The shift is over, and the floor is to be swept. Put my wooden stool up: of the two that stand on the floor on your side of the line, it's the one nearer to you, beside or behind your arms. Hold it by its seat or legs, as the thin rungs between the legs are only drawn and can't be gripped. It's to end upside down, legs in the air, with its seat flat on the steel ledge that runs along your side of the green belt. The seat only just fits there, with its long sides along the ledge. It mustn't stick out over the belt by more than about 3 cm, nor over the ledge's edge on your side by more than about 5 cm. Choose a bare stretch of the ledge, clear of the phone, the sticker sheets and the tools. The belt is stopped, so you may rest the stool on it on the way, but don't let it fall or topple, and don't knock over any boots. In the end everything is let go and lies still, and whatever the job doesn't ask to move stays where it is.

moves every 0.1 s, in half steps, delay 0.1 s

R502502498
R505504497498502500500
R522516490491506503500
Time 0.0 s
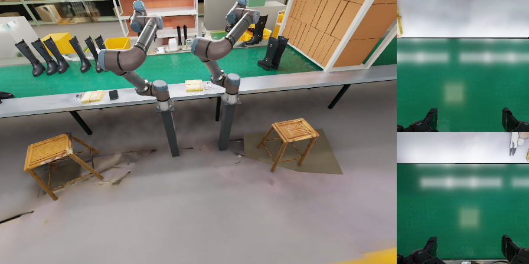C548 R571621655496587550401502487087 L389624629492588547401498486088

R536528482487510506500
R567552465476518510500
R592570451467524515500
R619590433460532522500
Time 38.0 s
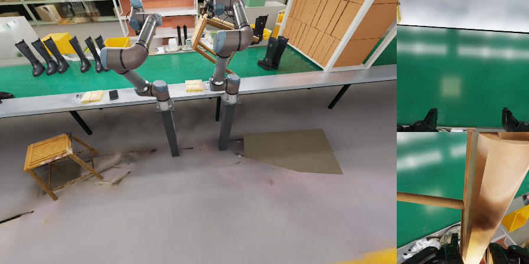C548 R504592669464572559409460493032 L383616633489585551402500479087

R453494492500484502490 L477466516506492501500
R451494492500482502490 L475464516508492501500
R451494492500482502490 L473462516508492499500
R451494492500482502490 L473462516508490499500
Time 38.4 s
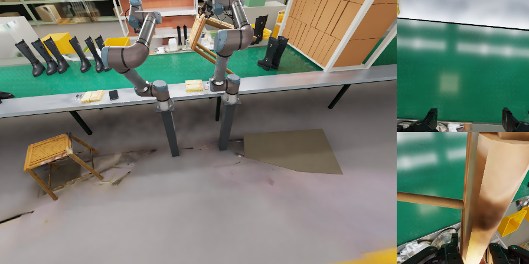C548 R499591668460572557409459488032 L381612634488584553403500477087

R455494492500484502490 L475464514508492499500
R457494493500484502490 L475464514508492499500
R457496493500484502490 L475464514508492499500
R457496493500484502490 L475464516508492499500
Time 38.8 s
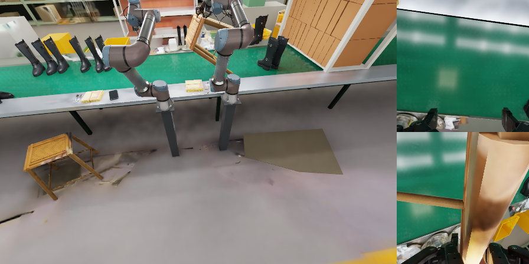C548 R493591667455572553411459481032 L377607636486582556404501473087

R455496492500484500490 L473462516508492499500
R455496492500484500490 L473462516508492499500
R455496492500482500490 L473460516508492499500
R455496490500482502490 L473462516508492499500
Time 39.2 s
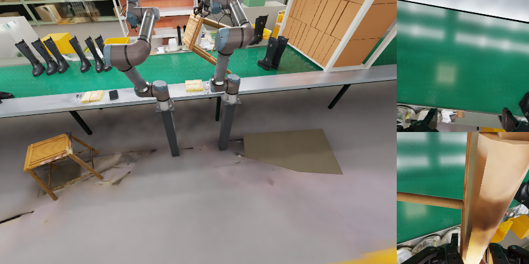C548 R488591666452572551412458476032 L374603638484580558404502470087

R455496490500482502490 L475460516508492499500
R455496490500484502490 L475460514510492500500
R455496490500484502490 L475460514510492500500
R455496490500484500490 L473460514510494500500
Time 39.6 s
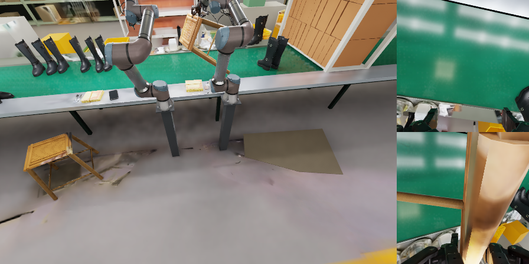C548 R483590665448572547415458470032 L371599640482578560405504468087

R455498490500482500490 L473460514510494502500
R455498490500482500490 L473460514510494502500
R455498492500482500490 L473460514510494502500
R457498493500484502490 L474460512510492500500
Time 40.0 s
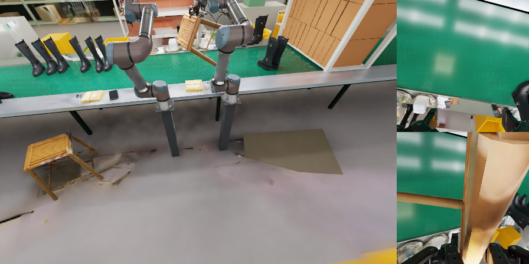C548 R477590663445572542417458463032 L368593642480575563406505465087

R457498491500484502490 L474460512510492500500
R457498491500484502490 L474458512510492500500
R455498490500482500490 L474458510510494500500
R455498490500482500490 L474458510510494502500
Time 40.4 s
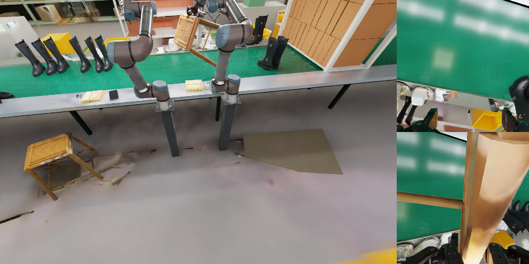C548 R472590662441571538420457458032 L365588643478572566408506462087

R455498490500482500490 L474458510510494502500
R457500491500484500490 L476460510510494502500
R457500491500484500490 L474458510510494502500
R457500491500484500490 L474458510510494502500
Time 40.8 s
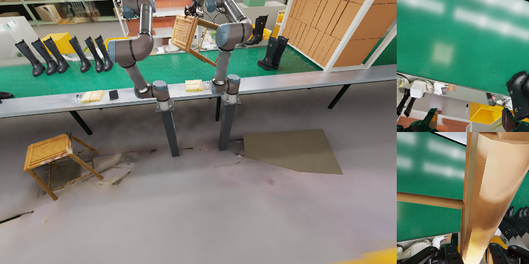C548 R467591661439572534423458452032 L362583644476569568408508461087

R455500490500482500490 L474458508512494502500
R455500490500482502490 L474456508512494502500
R455500490502482502490 L474456508512494500500
R455500490502482502490 L474456508512494500500
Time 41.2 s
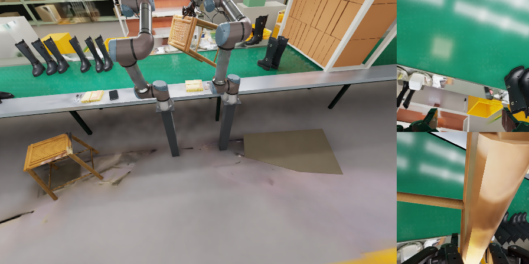C548 R462591660437571530426457447032 L359579645475566570409509459087

R461500491502484500490 L479462506510494500500
R459500491502484500490 L481464507510494502500
R457502491500482500490 L481466505510494502500
R455504488500482500490 L481466505510496502500
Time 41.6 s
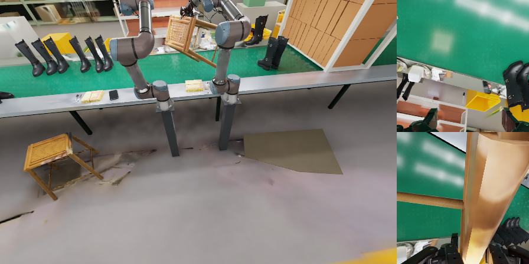C548 R456591659435571526431458441032 L356574646472563573410510457087

R453504488500480500490 L481466505510496502500
R451504488500480500490 L481464505510496502500
R453502490502482500490 L483466505508496501500
R453502490502482500490 L485470504508496501500
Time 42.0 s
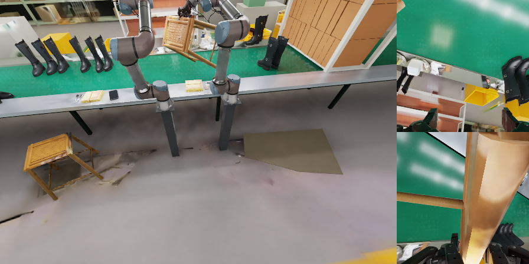C548 R452592657433571521435458437032 L354570647471560575411511456087

R453504490502482500490 L487476504506496501500
R453504490502482500490 L487480502506496501500
R451506490502480500490 L487482502
R451506490502480500490 L489482502
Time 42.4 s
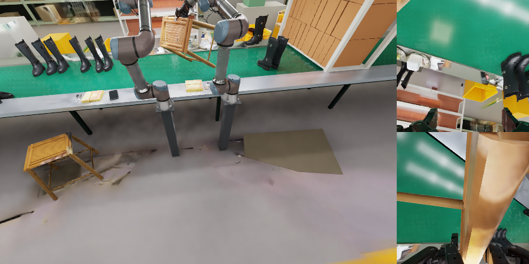C548 R445593656432571516441459431032 L352567647469558576411512455087

R453506490502482500490 L489484502504498501500
R455506490502482500490 L494488501
R455506490502482500490 L496490501
R453506490502482500490 L498494500
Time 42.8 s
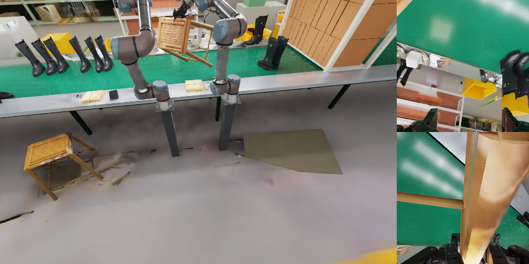C548 R440594655431571512446459426032 L351565647469557576412512455087

R451508490502480500490 L498496500
R451508490502480502490 L498496500
R455508490502482502490
R455508490502482502490
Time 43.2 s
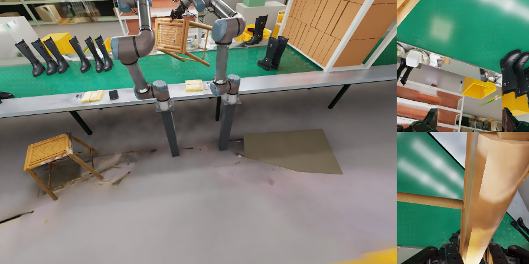C548 R435595654430571507451460422032 L351565647469557576412513455087

R455510490502482500490
R455510490502482500490
R453510490504482501490
R453510490504482501490
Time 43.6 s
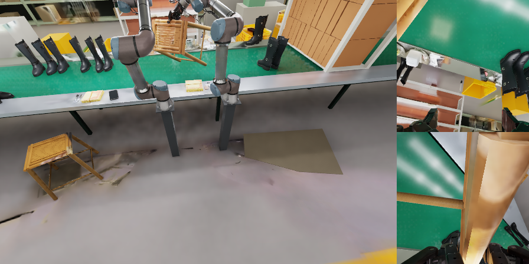C548 R429596653429571503457460419032 L351565647469556576412513455087

R457510493504484501490
R457512493504484501490
R457512493502484500490
R455514492502482500490
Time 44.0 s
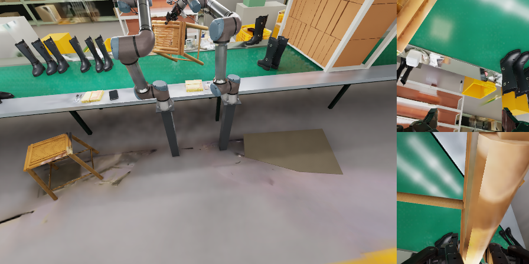C548 R424598652429571499464462415032 L351565647469556576412513455087

R453514492504482501490
R453514492504482501490
R455514492504484503490
R456516495504484503490
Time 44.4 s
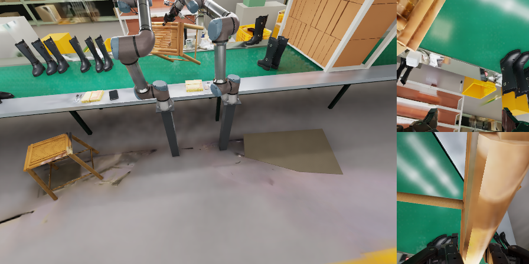C548 R418600651429571494470463412032 L351565647469556576412513455087

R456516495504484503490
R456518495504484501490
R454518494504484501490
R454518494504484501490
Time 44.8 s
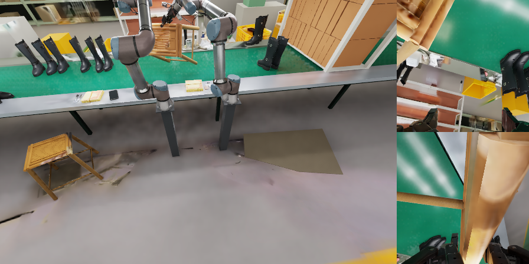C548 R414602650429570491475464410032 L351565647469556576412513455087

R454520494504484501490
R464514496502488500490
R466514496504488501490
R466516496504488501490
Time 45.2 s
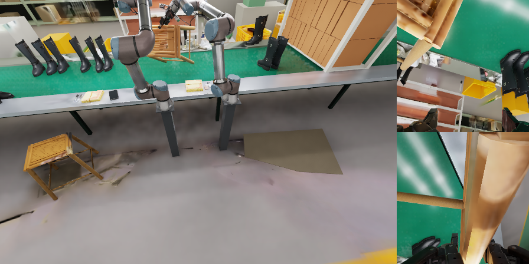C548 R408605650430571488481466408032 L351565647469556576412513455087

R462518496504486503490
R461522493504486503490
R459522493504486503490
R458524495504486503490
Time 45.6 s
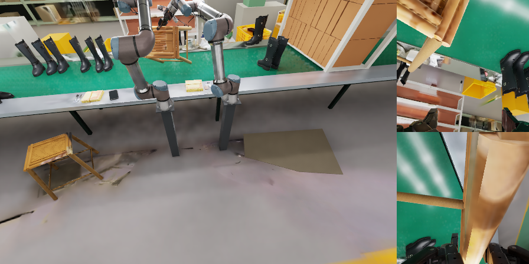C548 R404608649431571485486467407032 L351565647469556576412513455087

R464518496504488501490
R464520496506488501490
R465520494506488501490
R466524494506488501490
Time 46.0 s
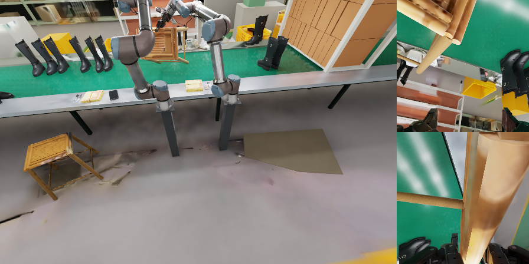C548 R400610648431571483491469406032 L351565647469557576412513455087

R466524494506490501490
R468522495506490501490
R470520495504490501490
R474518496504492501490
